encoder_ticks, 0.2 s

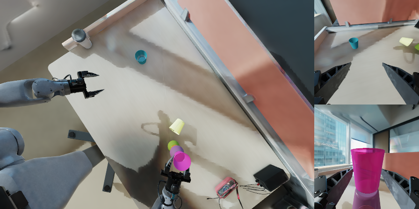R joints 109 16 -143 -91 79 -43 28, 480 -253 288, 75 63 21, 64 -77 0, 63. L joints 162 -29 -131 -133 -64 19 7, 352 302 184, 78 -20 -60, -26 -97 0, 83. Camera 506 -28 997, 5 6 -100, 82 -57 0
3289,2225,421,1011,2943,1561,2367,63,3893,1717,552,538,1318,2269,2125,83

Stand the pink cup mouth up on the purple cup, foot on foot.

3288,2227,419,1013,2941,1560,2368,58,3893,1717,552,538,1318,2269,2125,83
